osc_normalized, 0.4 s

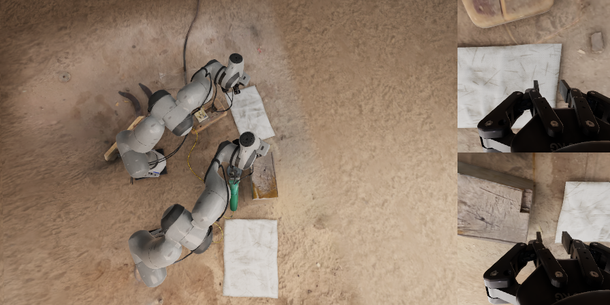R 653 178 178, 27 6 -96, -10 99 3, 38. L 618 603 92, 0 0 -100, -8 100 0, 39. Camera 431 -49 1406, 4 18 -98, 98 -22 0

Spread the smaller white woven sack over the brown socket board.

[0.127, 0.195, -0.165, 0.013, 0.020, 0.014, 0.13, 0.129, 0.071, -0.056, -0.006, 0.007, 0.014, 0.12]
